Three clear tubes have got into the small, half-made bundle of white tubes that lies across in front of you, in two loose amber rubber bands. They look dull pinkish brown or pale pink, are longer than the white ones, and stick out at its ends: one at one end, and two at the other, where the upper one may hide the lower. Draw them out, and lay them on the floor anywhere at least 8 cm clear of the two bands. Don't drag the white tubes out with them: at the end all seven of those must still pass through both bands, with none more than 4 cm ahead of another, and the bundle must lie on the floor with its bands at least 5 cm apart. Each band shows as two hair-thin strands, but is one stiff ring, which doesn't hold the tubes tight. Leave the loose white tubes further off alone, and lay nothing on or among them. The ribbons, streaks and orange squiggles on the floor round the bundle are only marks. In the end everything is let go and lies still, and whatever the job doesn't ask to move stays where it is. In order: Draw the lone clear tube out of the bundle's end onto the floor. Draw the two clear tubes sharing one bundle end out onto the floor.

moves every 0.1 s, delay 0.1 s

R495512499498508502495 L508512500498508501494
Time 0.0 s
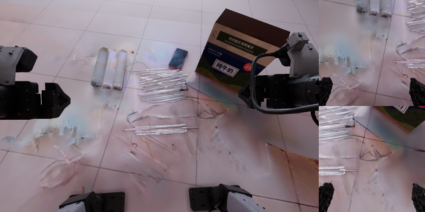C565 R567571296499588547600499504094 L434571288498589546600501503094

R489525498496516504495 L516524501497516503494
R485534498495521505490 L523534500496521504490
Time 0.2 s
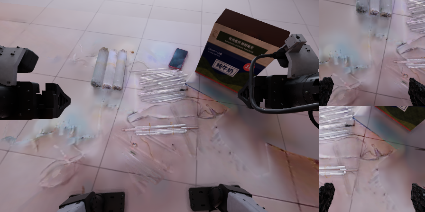C565 R565576295499591543600501500090 L435575288500590543600501499089

R485531499498524504492 L528533501498523504492
R490522501502524503495 L525524502501520504500
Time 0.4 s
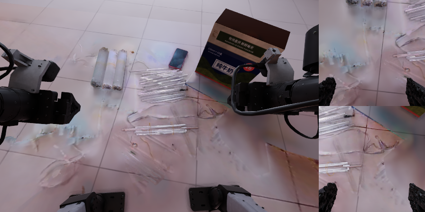C565 R561583294500593537600503492083 L440582288503593538599502487082

R491522502502525503492 L523523503502520504492
R491523503502525503492 L523526503502520503493
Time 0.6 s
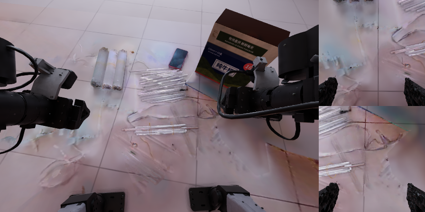C565 R559588293503594534598504482078 L444587288505593536597503478079

R491523503502523503500 L521525502502519503500
R491525503502524503492 L522526503501519503492
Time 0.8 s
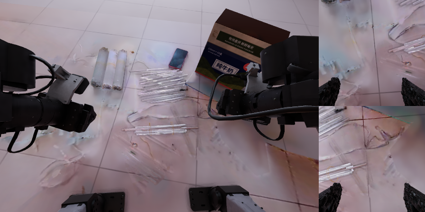C565 R557594293504595531596505473075 L447593288507594534595504469076

R490526503502525503493 L524526504502520503492
R490524503502523503500 L523525503501519503495
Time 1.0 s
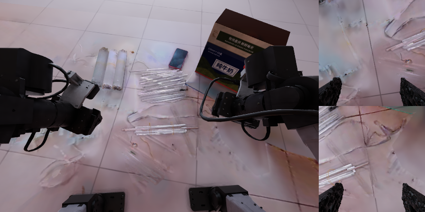C565 R555599292506595529593505463068 L450598288509594532591505460068

R490526504501524503493 L522528503500520503493
R490530504500525504493 L521530504500521503493
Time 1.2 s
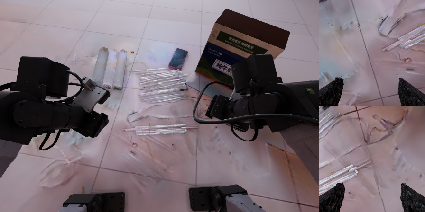C565 R553603292507596528589507454065 L454602288511595530587506451065

R492527504499522503500 L518528503499518503500
R492531503498524503494 L519532503498521503494
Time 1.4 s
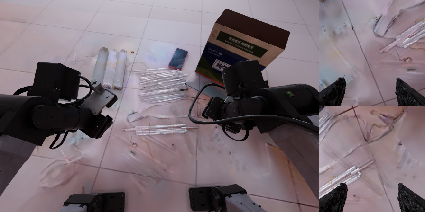C565 R551609291507597525583507445062 L457608288512595528582506443062

R491532504497526504494 L520533503497523503494
R490535502496529504492 L520536502496526504492
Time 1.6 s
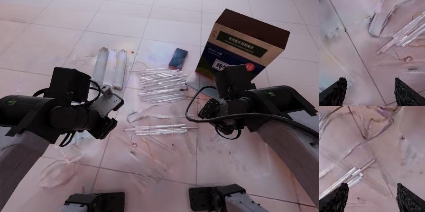C565 R549613292508597522577508437056 L459612289513596525576507435057

R490535501495530505495 L520537501496528504494
R491531501495531505494 L518533500496529503493
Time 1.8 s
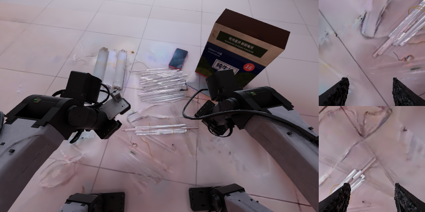C565 R548619291509598517568507427052 L462619289513597520567506426052

R491529500495531506500 L516531499496529503500
R491528499495531507500 L515528499495530503500
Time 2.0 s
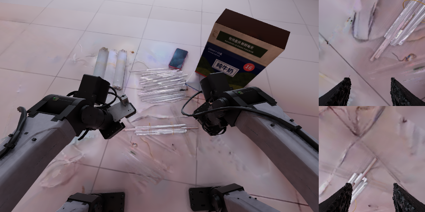C565 R547624292509599513556506417049 L464624289513598517556507418048

R491527497494530507500 L514527497494530503500
R492518497495522505500 L510519495495522501500
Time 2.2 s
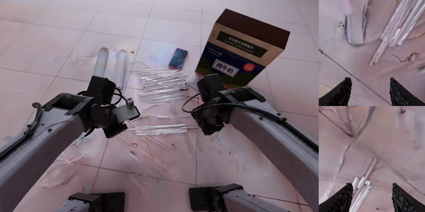C565 R546628292508599510543505410049 L466628290513598512544505411048

R493516497495522505500 L509515495495522501500
R494515496494521506500 L508513495495522501500
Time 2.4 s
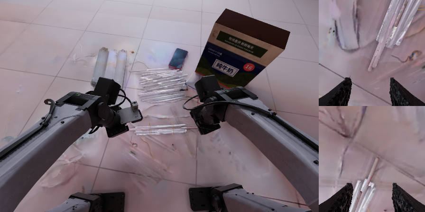C565 R545630293506599508534505406049 L466630290513599510536505407048

R496514495494519505500 L508513494495520501500
R497513494494517505500 L507511495495518501500
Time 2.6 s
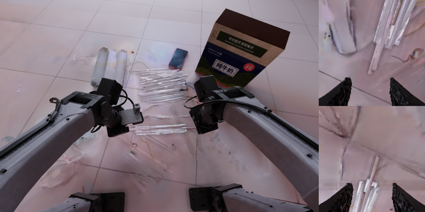C565 R544632293504600505526504404049 L467634289512599506527503404048

R498511494494516504500 L506507496497515500500
R500512493494515503500 L505508497496514500500
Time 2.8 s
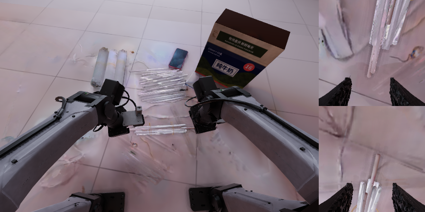C565 R543633293502600505520504402049 L468635289512599505520502402048

R500512493494512502500 L505505497497512500500
R500511493495509502500 L505506497497509500500
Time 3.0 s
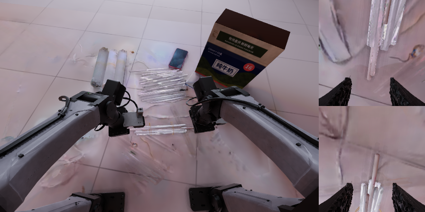C565 R543635293502600503514503401049 L468637289511599503515501401048

R501511493495507502500 L505505497497507500500
R501511493495506501500 L504506497497505500500
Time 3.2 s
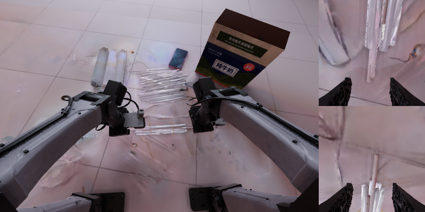C565 R543636293501600503512503401049 L468637289511599503512502401048

R502509493495505501500 L503504496497504500500
R501506493496504500500 L502502496497503500500
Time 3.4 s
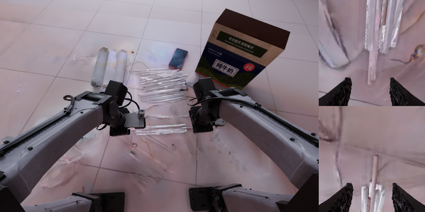C565 R543637293500600502510502401049 L468638290511599503511501401048

R501505492496503500500 L502501495497503500500
R502504492496503500500 L502501494497503500500
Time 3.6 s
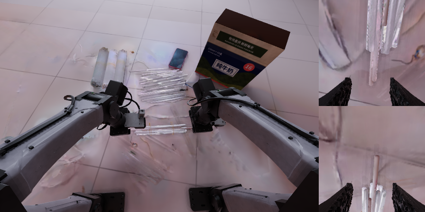C565 R543637293500600502510502400049 L468638290512599503511502401048

R502504492496502500500 L502501494497503500500
R501503493496502500500 L502501494497502500500
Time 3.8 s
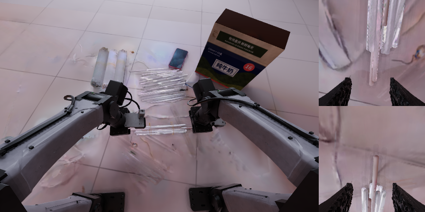C565 R543637293500600502509502400049 L469638290512599503510502401048

R501503493496501500500 L501501494496502500500
R501502494497501500500 L500501494497501500500
